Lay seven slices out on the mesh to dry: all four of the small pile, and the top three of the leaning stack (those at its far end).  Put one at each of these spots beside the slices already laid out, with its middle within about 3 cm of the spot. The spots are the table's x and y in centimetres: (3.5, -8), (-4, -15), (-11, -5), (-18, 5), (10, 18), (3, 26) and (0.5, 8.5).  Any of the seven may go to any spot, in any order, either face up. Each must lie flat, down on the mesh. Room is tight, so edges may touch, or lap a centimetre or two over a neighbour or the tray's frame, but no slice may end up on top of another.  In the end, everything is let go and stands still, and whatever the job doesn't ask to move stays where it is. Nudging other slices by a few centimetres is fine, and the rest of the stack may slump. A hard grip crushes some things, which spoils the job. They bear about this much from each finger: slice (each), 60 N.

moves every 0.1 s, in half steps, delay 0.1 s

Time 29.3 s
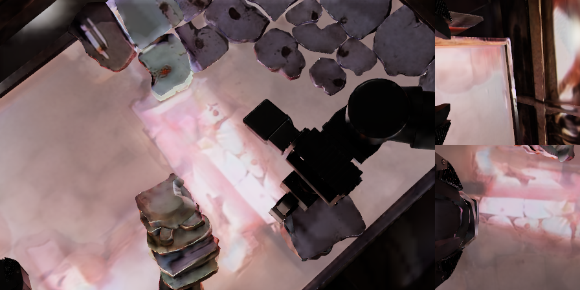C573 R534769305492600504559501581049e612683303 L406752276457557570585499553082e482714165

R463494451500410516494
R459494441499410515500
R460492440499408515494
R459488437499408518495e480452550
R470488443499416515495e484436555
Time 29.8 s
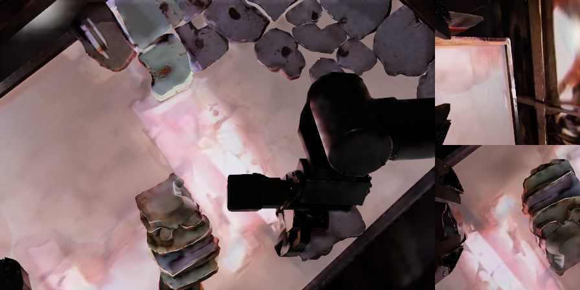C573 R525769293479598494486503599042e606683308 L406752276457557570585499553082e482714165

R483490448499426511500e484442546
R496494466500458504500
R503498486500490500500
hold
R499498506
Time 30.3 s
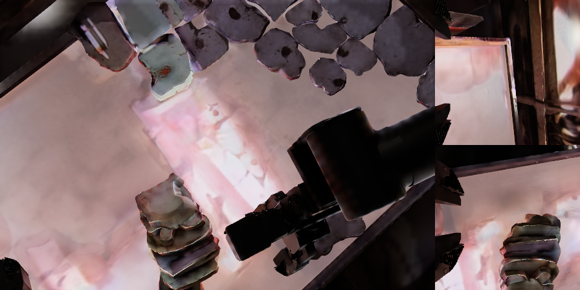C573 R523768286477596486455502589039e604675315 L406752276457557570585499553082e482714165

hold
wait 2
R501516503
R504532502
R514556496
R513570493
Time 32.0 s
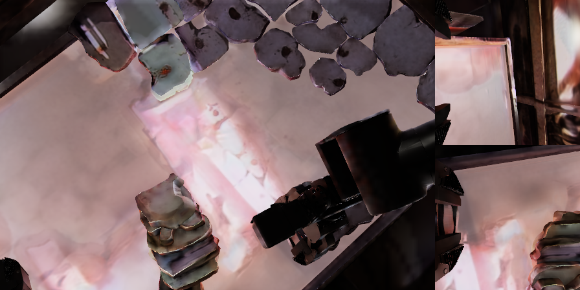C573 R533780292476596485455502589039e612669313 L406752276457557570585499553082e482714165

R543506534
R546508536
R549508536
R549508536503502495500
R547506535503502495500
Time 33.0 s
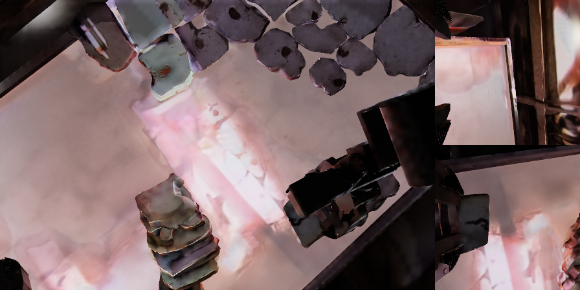C573 R545778303475596485454502589039e621658311 L406752276457557570585499553082e482714165

R540508531
R545510534503502495500
R547512535503504495500
R550512538506504494500
R557514542507504492500
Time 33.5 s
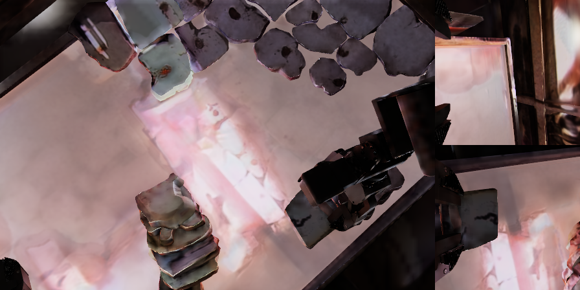C573 R549777306473595483454503589039e623654310 L406752276457557570585499553082e482714165

R560514544505502491500
R565514544505502491500
R500500500500500500500
R500500500500500500500
R483496486494496506500
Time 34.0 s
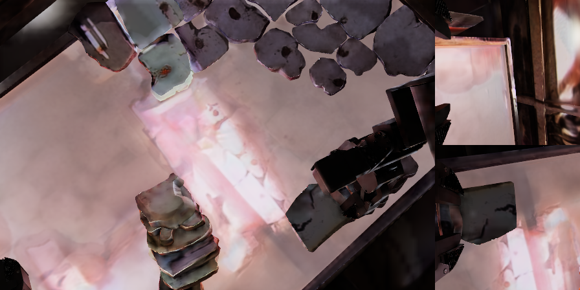C573 R551777307473595483453503588039e624652310 L406752276457557570585499553082e482714165

R503502506
hold
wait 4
R501508494506502494500
R499518488509504487500
R494512485503502495500
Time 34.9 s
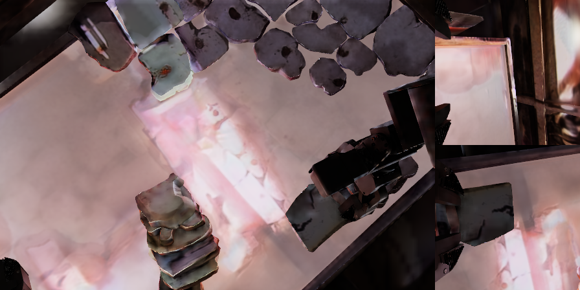C573 R553779308478597487455502590039e624652310 L406752276457557570585499553082e482714165

R498502499
R506500506
R512500511
R517502514
R522502514
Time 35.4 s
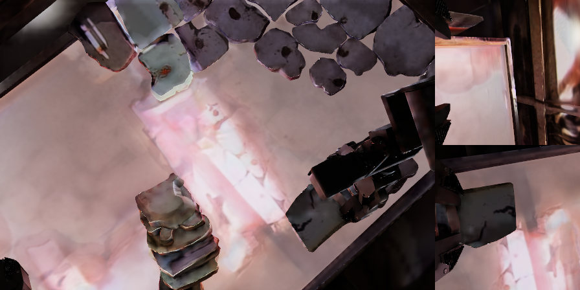C573 R554779309476596486455502589039e624653310 L406752276457557570585499553082e482714165

R527504517
R532506522
R532506520
R537506524503500495500
R542506527503500495500
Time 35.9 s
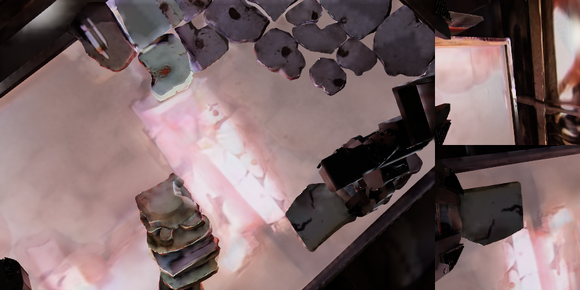C573 R557779312476596485454502589039e625650309 L406752276457557570585499553082e482714165

R546506529
R546504529
R539504525
R540504531
R544504533
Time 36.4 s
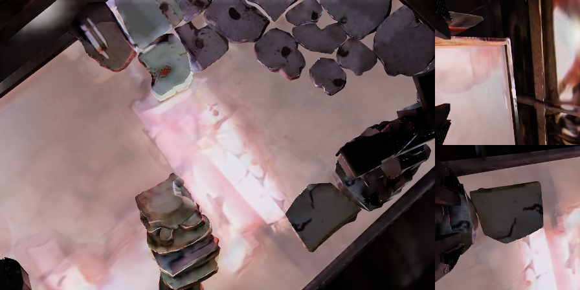C573 R565779318476596486454502589039e627647308 L406752276457557570585499553082e482714165

R540502526
R538502523
R537500520502498496500
R539500521
R537502520
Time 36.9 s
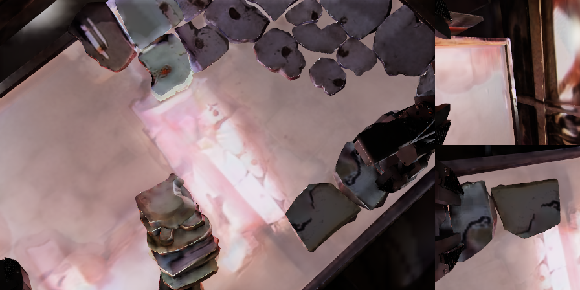C573 R571778322476596486453501588039e628645307 L406752276457557570585499553082e482714165

R535502519
R529502513
R521504507
R510504499
R499504493
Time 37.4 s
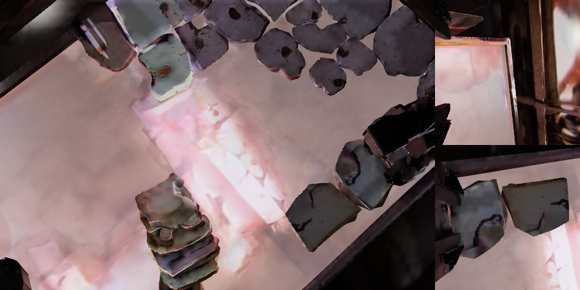C573 R574778324477596486453501588039e628643307 L406752276457557570585499553082e482714165

R492502489
R484500487
R484500491
R486500497
R488500501
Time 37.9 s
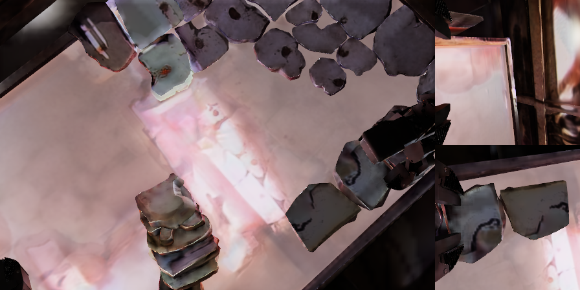C573 R574778322479597487454502589039e628644307 L406752276457557570585499553082e482714165

R489502499
R489502499
R489502499
R491500500
R496500500
hold
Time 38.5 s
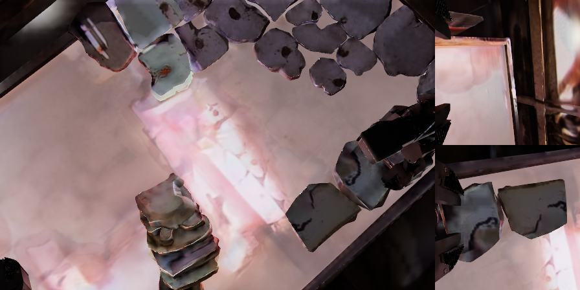C573 R572778322478597487454502589039e628643307 L406752276457557570585499553082e482714165

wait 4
R495488497
R491476495
R500460500
R512452504499504497500
R531466505494532481500
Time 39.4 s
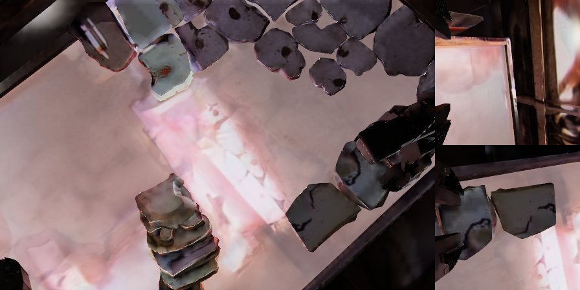C573 R571772321478596486454503589039e628641307 L406752276457557570585499553082e482714165

R547482505490556467500
R557488504489566462500
R561492506488570459500
R562494506487570457500
R564496512487572457500
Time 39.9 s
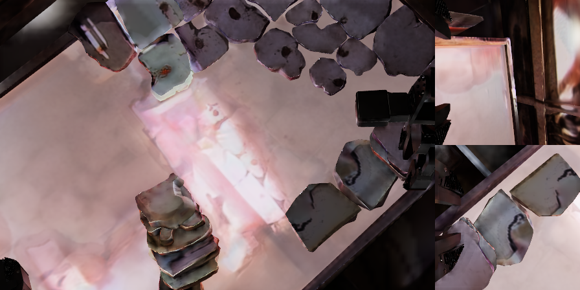C573 R587769319503598478519521596039e626643308 L406752276457557570585499553082e482714165

R565496515489574458505
R570496517489574458505
R555496516491558466505
R543498514495542475500
R520500509497520489500
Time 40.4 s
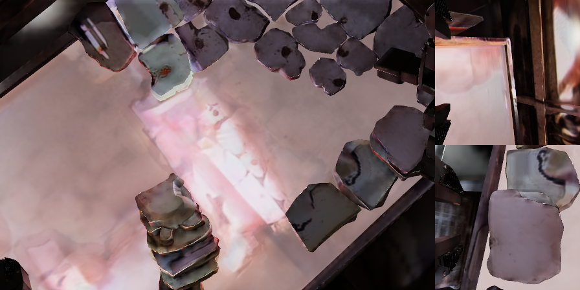C573 R600768320517591462573514567044e620652313 L406752276457557570585499553082e482714165

R512500507499506497500
hold
hold
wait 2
R496504512499496502500
R491510520496490503500
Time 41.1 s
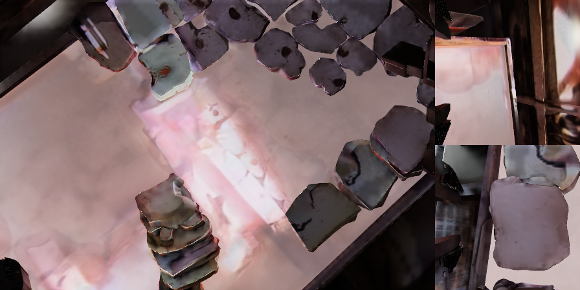C573 R602769321518590461574514566044e618655314 L406752276457557570585499553082e482714165

R484528517496492503500
R485540510
R493534508
R493524505
R488514509
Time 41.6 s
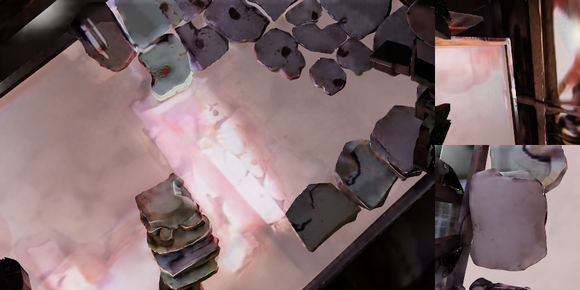C573 R599776325518590460571516568044e613660316 L406752276457557570585499553082e482714165

R483506516
R482500517500502500500
R478500520
R476502523502504501500
R475502525e474498515
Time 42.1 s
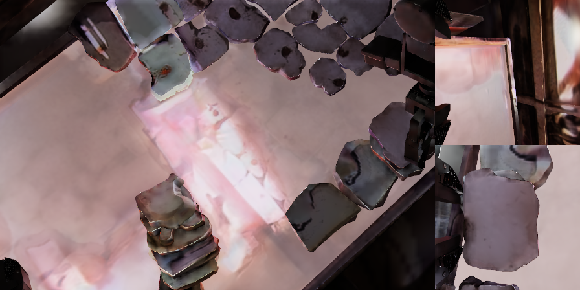C573 R596776328518590460573516567044e609663318 L406752276457557570585499553082e482714165

R475502525502504501500e473496517
R477502526
R478502524
R478504524502502501500
R480504525
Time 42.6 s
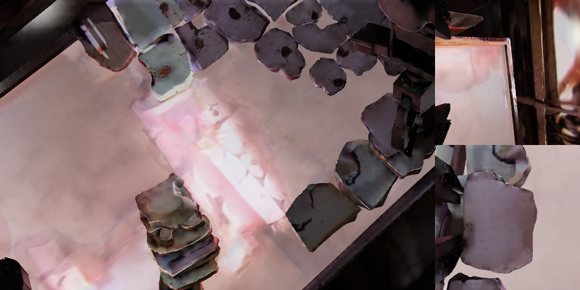C573 R591776333517590459575516565045e602664321 L406752276457557570585499553082e482714165

R479506527502502501500
R477506526
R478506524502502501500
R474508527e464498512
R476506523502502501500e463496514
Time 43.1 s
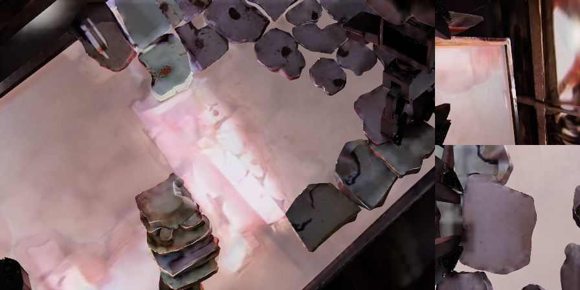C573 R587777339516590459576515563045e595666323 L406752276457557570585499553082e482714165

R480508528
R479510527
R476512532504500502500
R470516538507500504500
R468518542509498505500
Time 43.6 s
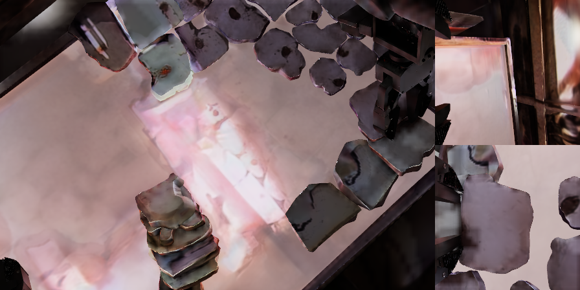C573 R585777340516588456578516560045e588667324 L406752276457557570585499553082e482714165

R500500500500500500500
R500500500500500500500
R508504507
R500506509
hold
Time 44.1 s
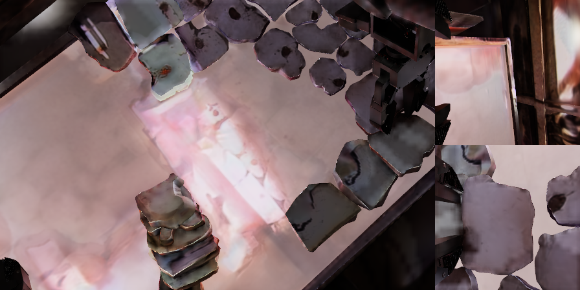C573 R584779343515589458579515560045e587667324 L406752276457557570585499553082e482714165

hold
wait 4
R498500495502496501500
R499498488504494502500
R494502494
R491506504
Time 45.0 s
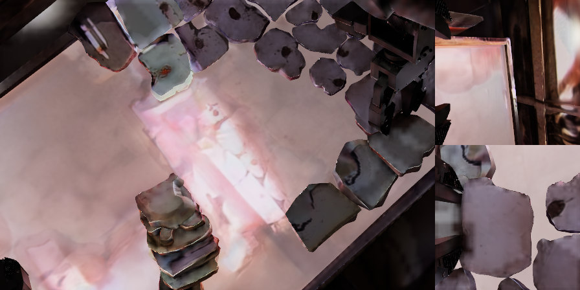C573 R583779343515590459577515562045e588667324 L406752276457557570585499553082e482714165

R491508513500502500500
R487510520
R486510522
R483510523504500502500
R484510521e475498505
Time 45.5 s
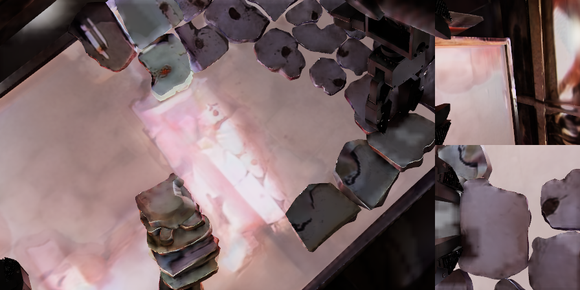C573 R582779344516589458578515561046e584668325 L406752276457557570585499553082e482714165

R500500500500500500500
R500500500500500500500
R501504498
hold
hold
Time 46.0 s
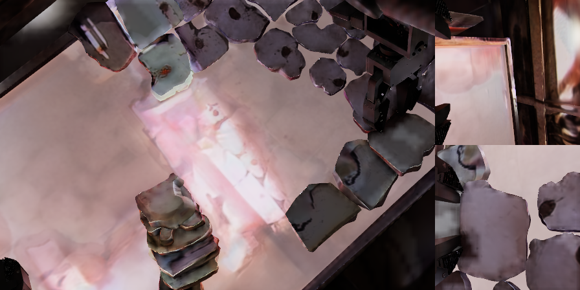C573 R581779344514589457579516559046e584668325 L406752276457557570585499553082e482714165

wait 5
R505488496
R507476492
R505464487502492505500
R499458488503482511500
R487470477505454525500
